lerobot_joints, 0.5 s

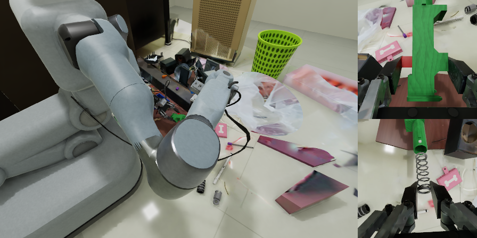R joints -66 14 14 115 -6 -6 -60, 353 -290 276, 19 31 -93, 93 24 27, 19. L joints 4 -64 105 -86 -41 -25 -29, 340 -112 144, 35 -85 -39, -93 -27 -25, 57. Camera -97 -660 893, 43 53 -74, 77 -63 0
{"right_j1.pos": -65.7, "right_j2.pos": 14.2, "right_j3.pos": 13.5, "right_j4.pos": 115.0, "right_j5.pos": -6.2, "right_j6.pos": -6.1, "right_j7.pos": -60.3, "right_grip.pos": 19, "left_j1.pos": 4.4, "left_j2.pos": -63.7, "left_j3.pos": 105.2, "left_j4.pos": -86.3, "left_j5.pos": -40.8, "left_j6.pos": -24.6, "left_j7.pos": -28.7, "left_grip.pos": 56}

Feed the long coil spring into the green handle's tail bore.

{"right_j1.pos": -65.0, "right_j2.pos": 15.5, "right_j3.pos": 12.6, "right_j4.pos": 115.3, "right_j5.pos": -7.3, "right_j6.pos": -6.9, "right_j7.pos": -60.6, "right_grip.pos": 0, "left_j1.pos": 4.4, "left_j2.pos": -63.7, "left_j3.pos": 105.2, "left_j4.pos": -86.4, "left_j5.pos": -40.8, "left_j6.pos": -24.6, "left_j7.pos": -28.7, "left_grip.pos": 17}
